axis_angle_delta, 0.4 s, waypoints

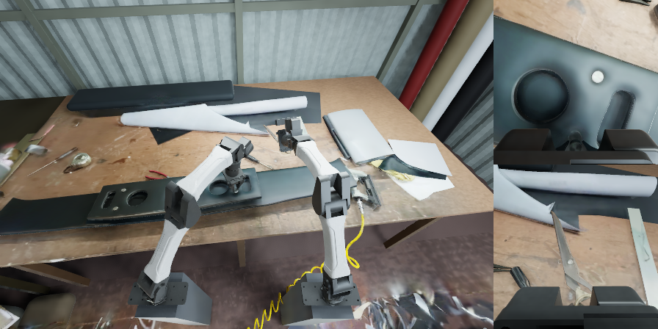R 602 -183 132, 75 16 -64, 23 -97 3, 6. L 372 41 122, 18 12 -98, 45 -89 -2, 16. Camera -110 -13 872, 63 1 -77, 0 -100 0

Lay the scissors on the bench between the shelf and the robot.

right position: -9.9 -5.1 4.4; rotation: -0.41 0.04 0.91 27.6; gripper: 0.0
left position: 0.7 5.0 2.5; rotation: -0.12 -0.64 -0.76 10.9; gripper: 0.0
